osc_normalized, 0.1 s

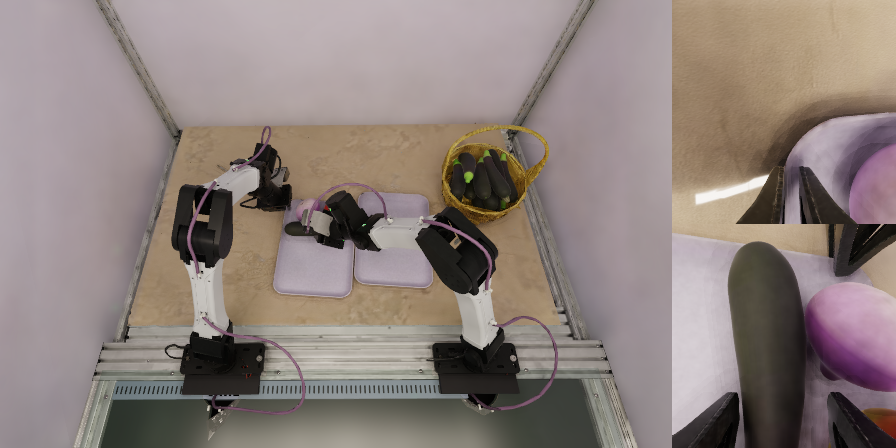R 349 78 39, 41 58 -71, 91 -19 37, 48. L 434 181 19, 17 -29 -94, -7 -96 28, 11. Camera -158 18 954, 49 1 -87, 0 -100 -1

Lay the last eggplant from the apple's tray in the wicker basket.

[0.001, -0.001, 0.005, 0.000, 0.000, 0.000, -0.05, 0.000, 0.000, 0.000, -0.003, -0.001, 0.004, 1.00]
